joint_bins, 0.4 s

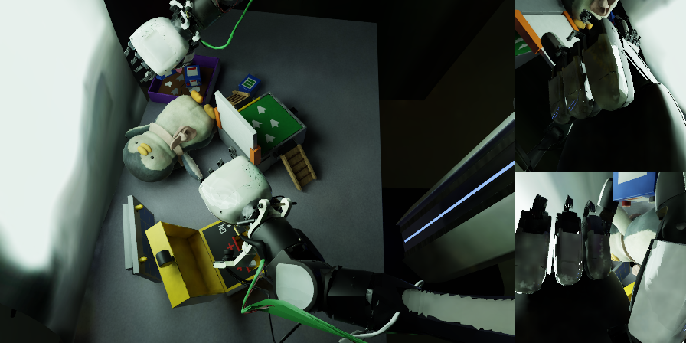R joints -13 -94 122 -122 16 19, 682 -167 118, 4 2 -100, -80 -60 -4, 39, tips 41 104 70, 45 41 75, 24 75 5, 38 73 -10, 51 70 -25. L joints 36 -59 84 54 -41 -1, 473 145 130, -38 -61 -69, 72 -67 18, 51, tips 33 -107 77, 36 -31 80, 22 -73 12, 37 -72 -1, 51 -71 -14. Camera 461 380 678, 1 -46 -89, -100 -2 0

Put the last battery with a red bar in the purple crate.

119 118 157 133 133 139 0 128 128 128 128 128 128 128 128 128 128 128 128 128 128 128 107 92 162 199 127 93 161 128 126 128 128 130 128 128 128 128 128 128 128 128 128 128
